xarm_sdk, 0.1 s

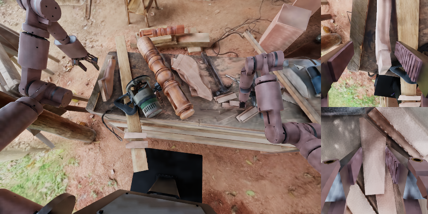R 504 -392 24, -3 -36 -93, -99 11 -1, 33. L 546 443 203, 7 1 -100, 18 -98 0, 61. Camera 143 -14 740, 38 11 -92, 13 -99 -7
right.set_servo_cartesian([504.5, -392.1, 24.1, -179.5, -21.0, -96.6])
right.set_gripper_position(341)
left.set_servo_cartesian([545.6, 443.1, 203.4, -179.9, -3.9, 10.4])
left.set_gripper_position(633)

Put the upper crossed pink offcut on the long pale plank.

right.set_servo_cartesian([504.2, -390.5, 30.5, -180.0, -21.6, -96.2])
right.set_gripper_position(229)
left.set_servo_cartesian([545.8, 443.2, 203.5, -179.9, -4.0, 10.3])
left.set_gripper_position(648)
